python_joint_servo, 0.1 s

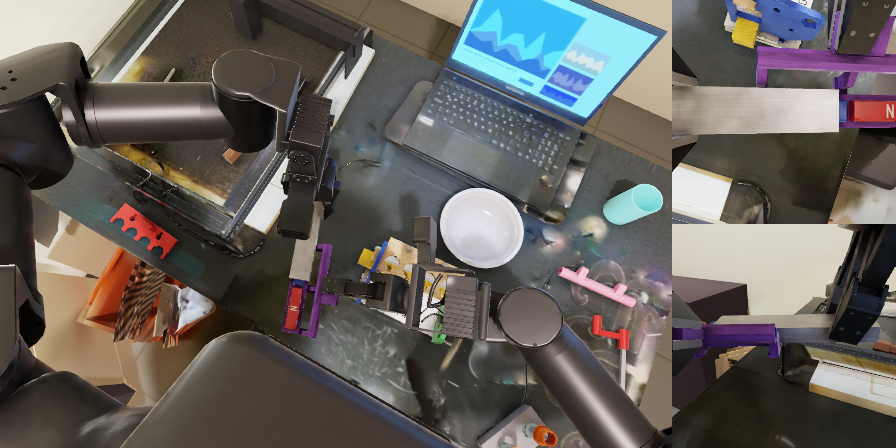R joints -41 -40 73 -101 -123 48 -6, 243 65 195, -28 86 -43, 20 -39 -90, 8. L joints -61 52 -82 -104 -13 -20 -82, 347 168 189, -20 -8 -98, -34 94 -1, 35. Camera 166 16 899, 24 13 -96, 49 -87 0
right.servo_j([-0.722, -0.698, 1.283, -1.771, -2.151, 0.843, -0.105])
right.gripper.move(0.008)
left.servo_j([-1.067, 0.909, -1.427, -1.818, -0.229, -0.342, -1.423])
left.gripper.move(0.035)

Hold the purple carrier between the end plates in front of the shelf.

right.gripper.move(0.000)
left.servo_j([-1.060, 0.915, -1.430, -1.839, -0.232, -0.328, -1.421])
left.gripper.move(0.000)
